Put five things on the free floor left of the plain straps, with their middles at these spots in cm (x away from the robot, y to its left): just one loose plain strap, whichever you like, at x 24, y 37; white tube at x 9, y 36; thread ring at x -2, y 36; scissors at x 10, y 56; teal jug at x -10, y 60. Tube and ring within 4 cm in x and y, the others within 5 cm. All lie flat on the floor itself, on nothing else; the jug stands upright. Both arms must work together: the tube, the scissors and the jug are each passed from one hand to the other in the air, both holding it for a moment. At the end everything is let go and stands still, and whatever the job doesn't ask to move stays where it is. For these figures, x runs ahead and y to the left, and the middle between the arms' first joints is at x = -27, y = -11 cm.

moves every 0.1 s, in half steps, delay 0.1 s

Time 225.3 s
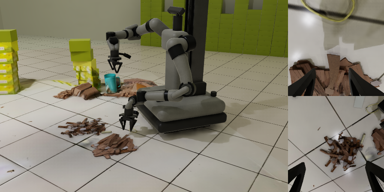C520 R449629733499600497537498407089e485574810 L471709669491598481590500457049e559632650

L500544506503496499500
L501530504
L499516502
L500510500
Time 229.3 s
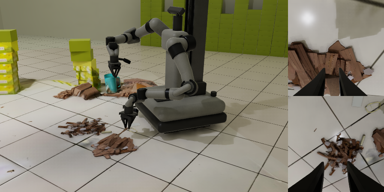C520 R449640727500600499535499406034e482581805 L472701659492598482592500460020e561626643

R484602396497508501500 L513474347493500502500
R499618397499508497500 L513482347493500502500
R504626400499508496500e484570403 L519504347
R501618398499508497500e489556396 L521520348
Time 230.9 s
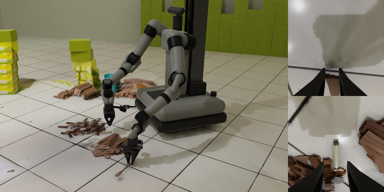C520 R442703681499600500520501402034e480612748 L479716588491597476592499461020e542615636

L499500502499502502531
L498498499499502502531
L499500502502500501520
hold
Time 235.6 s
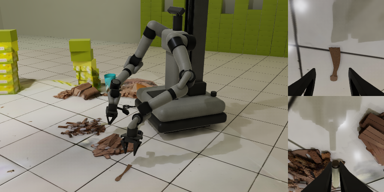C520 R442702681479598496518500402011e483617758 L479703590490597477592500460049e554611630

hold
R504496499494498498490 L497498508501500503485
R506492500491498497490 L495494513503502503485
R516478502475496493504 L490480545511512510492
R526464503460492488500 L483468570518520515500
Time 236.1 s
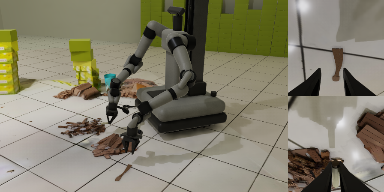C520 R443700680480598491519495402011e483617762 L478701592487597479591503459033e556610629

R536450511443488482490 L475454604525528524500
R546448521436486477490 L473446622529532525500
R544442524432488476504 L471442632530534528500
R548440520430486475500 L470440630532534529500
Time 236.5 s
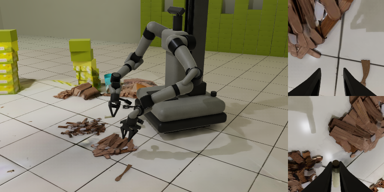C520 R449689679492589455525458412011e484616778 L473693610472596496582522447033e563607627

R550440516434486476490 L471440632532536529500
R548444513438488478490 L468438631532534529500
R535460508455490484504 L465436632532534531500
R524478509472492490500 L464436634533534531500
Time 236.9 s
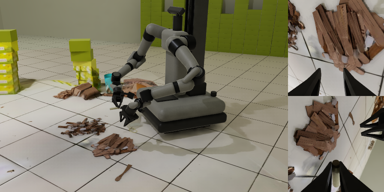C520 R458674681512555417521417448011e489617790 L466680640455584529558552438033e566606626

R511490504487496495490 L464438634532534529500
R505500504 L465440626530532528500
R503506503498500499504 L472450596523524523500e480542525
R503506503 L478460567517518517500
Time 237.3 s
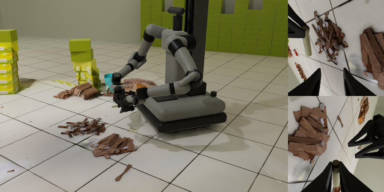C520 R461671681516546413520412457011e490618791 L460669665450567555533574441033e563611629

R501504503498500499490 L488478532507508509500
R501504503 L493490512502504505500
R501502503500500500504 L497496501
hold
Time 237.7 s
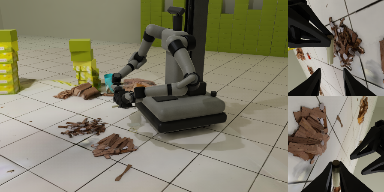C520 R461671682516546412519412457011e490618791 L458665672450561562526578444033e561615632

R499502502500500500490
hold
R501498498500500500504
hold
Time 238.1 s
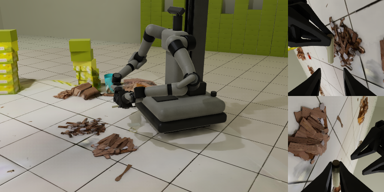C520 R461671682516546412519412457011e491618791 L458665672450561562525579444033e561615632

R500502500500500500490
L492502504
R501500498500500500504 L487506508
L477512517
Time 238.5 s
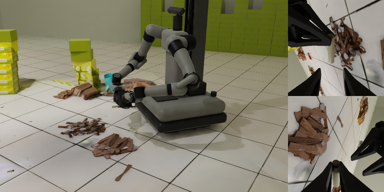C520 R461671682516546412519412457011e491618791 L457665672450560562525579443033e560616632

R500500500500500500490 L476520525500502500500
L475524529
R500500500500500500504 L477522528
L482520526
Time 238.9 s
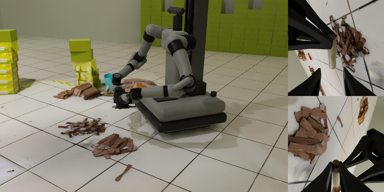C520 R461671682516546412519412457011e491618791 L453669676450560562524579443033e556619636

R500500500500500500490 L486518521
L490510511500498500473
R500500500500500500504 L494504506500498500473
L499502502500500500486
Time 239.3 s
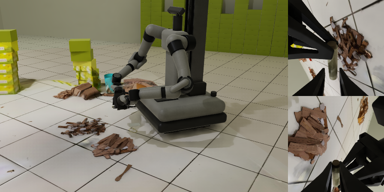C520 R461671682515546412519412457011e491618791 L451671679450561562524578443014e554621638

R500500500500500500490
L499498504
L498498506
L499500504
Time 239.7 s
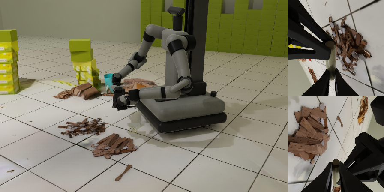C520 R461671682515546412519412457011e491618791 L451672679450561562524578442008e554621638

L499500504
L499498504
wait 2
R500500500500500500525
R500500500500500500525
R500500500500500500521
L502502494
L502502494
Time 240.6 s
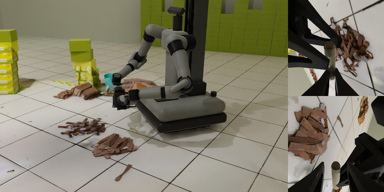C520 R461671682515546413519412457034e491618792 L450671680450560563523579443008e553622638

L501502496
L501502498
R499498502
R501498504
R495486526
R491476548
R487472565504504499500 L502502494498498499500
R485474571507508498500 L504504489
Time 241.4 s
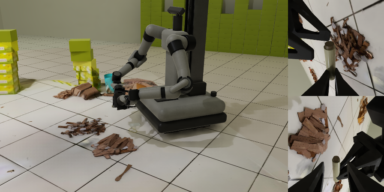C520 R460669688516546413519412457034e491614796 L450671680450560562524579443008e554621638

R483484589522520497500 L521512459492490493500
R477494606535534498500 L534520429485482488500
R480500633546544495500 L553532394476476483500
R486506652554550492500 L568540378473472480500
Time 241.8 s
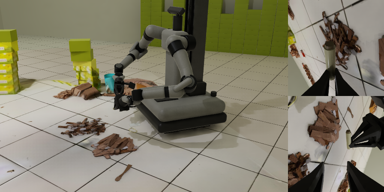C520 R457664705502559419509419441034e493600810 L454673670447566554532574441008e559618635

R487506665557552489527 L574542365472468477500
R485502665556554486527 L576542366473468475500
R488500662551552482516 L577544368473468475500
R496500658545550476500 L575544370473470475500
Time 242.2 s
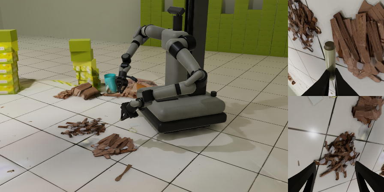C520 R456666735486585449475447419058e499574821 L467680644448581528556557439008e571609628

R504504659541550470500 L576550372476470472500
R507504658539550467500 L573552373479470471500
R507504645536546471500 L572558366481468470500
R504504642535544472500 L568558369483468470500
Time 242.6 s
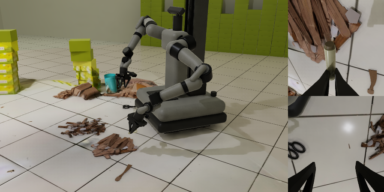C520 R459668765495597477440479423059e504557822 L481689619461592505576535446008e575602625

R505502599525532479500 L568556371485468471500
R500500566517522489500 L559550379486470474500
R500498530508512495500 L557552389487472472500
R499496515503506497500 L552550402488476474500
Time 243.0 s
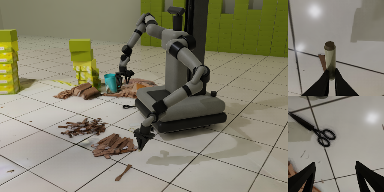C520 R460669782505600492425499434059e506553821 L494700591481597486592513464008e571605626

R495496509 L530540434493484483500
R495496507 L517534459495490490500
R496496505 L502536488
R496496505 L501544503
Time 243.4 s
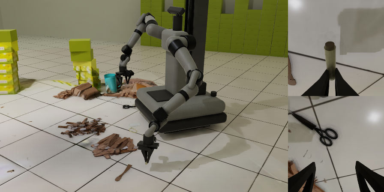C520 R460669783506600492424500435059e506553821 L501708577494598479597500474008e563610629

R496496505 L498544510
R497498503 L494538511
L493524508
L494512506
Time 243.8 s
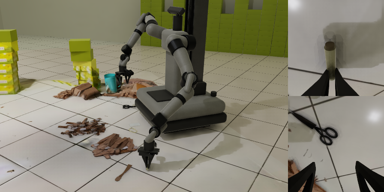C520 R460669783506600493423500436059e506552821 L502715577495598479597500475008e557614631

L496504505
L501502503
L501502503
L501502503
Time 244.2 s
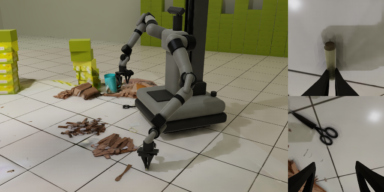C520 R460669783506600493423500436059e506552821 L501716577494598479597500475008e556615632

L501502503
L501502504
hold
hold
R499504502500494500531 L500502500500500500526
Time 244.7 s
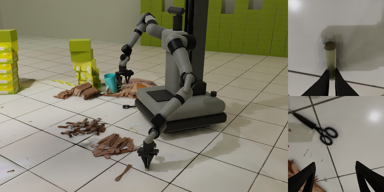C520 R460669783506600493423500436059e506553821 L501716578494598479597500474008e556615632

R497508503500490500531 L500500500500500500526
R490526511499472497520 L499500502500500500517
R484542514495454496500 L500500500
R489558519496444492500 L500498500
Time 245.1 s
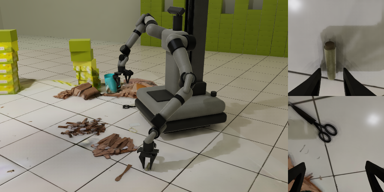C520 R457671786507600493432500426089e504556822 L501716578494598479597500474033e556615632

R496566518495438490500 L502496501
R510574508495436490500 L501470504
R529582502495436490500 L506448502
R544584490493440489500 L511436493
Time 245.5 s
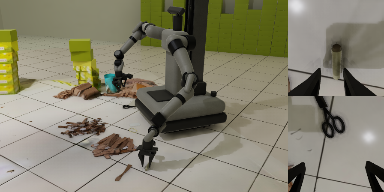C520 R455682791514599498470502405089e499570822 L500713581493598482596502473033e559613631

R548582490496444488500 L516438491
R534568489495460492500 L513460492
R524558487496476494500 L510482491
R513548492497488497500 L507496492
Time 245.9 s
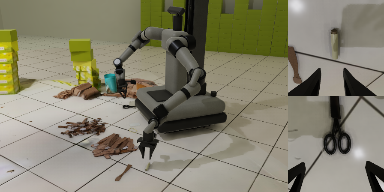C520 R461697791519598502503502400089e497585820 L501703580494598480596501472033e567607627

R510544491496496499500 L505500498
R509530493
R508516495 L497496497
R504506495 L497496497
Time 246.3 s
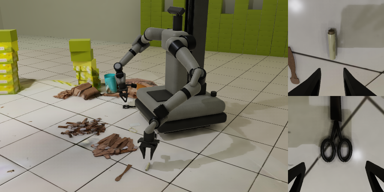C520 R462703790520598502506501400089e498592819 L502704580494598480596500473033e568607627

R501504498 L499496497
R503504497 L499496497
R503504497 L501500498
R505504498 L503502497
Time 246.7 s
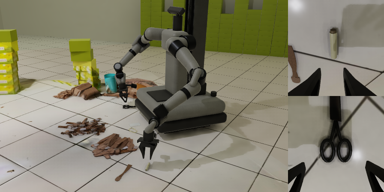C520 R462703790520598502506501400089e498592819 L501703580494598480596501473033e568607627

R503502497
hold
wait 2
R500504500
R500508500
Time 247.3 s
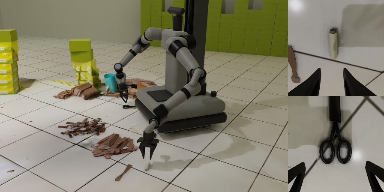C520 R463704790520598502507500400089e498593818 L501703580494598480596501473033e568607627

R501524498
R502540501
R507552498
R509556493
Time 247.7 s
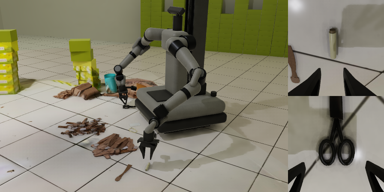C520 R461709790519598502507501400089e498597817 L501703580494598480596500473033e568607627

R506542494
R506528494
R503514499
R502510501
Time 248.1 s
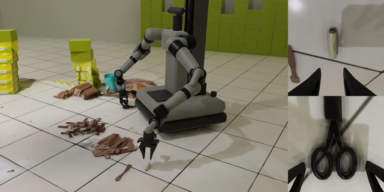C520 R462717789519598501507500400089e498605814 L502703580494598480596500473033e568607627

R502504501501500498466
R504502501501500498466
R502500501501500498478
R502500501501500498487
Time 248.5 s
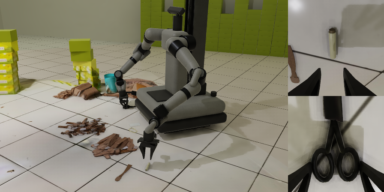C520 R462718789520598501507500400070e498606813 L502703580494598480596500473033e568607627

R501500503501500498487
R501500503500500500487
hold
hold
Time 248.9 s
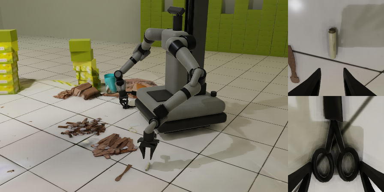C520 R462718789520598501506500400070e498605813 L502703580494598480596500473033e568607627

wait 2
R500496500
R502492501
R499468502
R496446499
R494434504
R484428509
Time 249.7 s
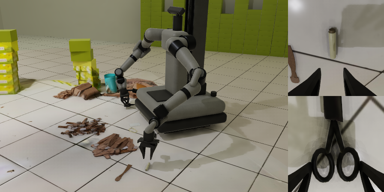C520 R465712788522598500506498400070e498600816 L502703580494598480596500473033e568607627

R485448507
R487470506
R495488502
R496492499
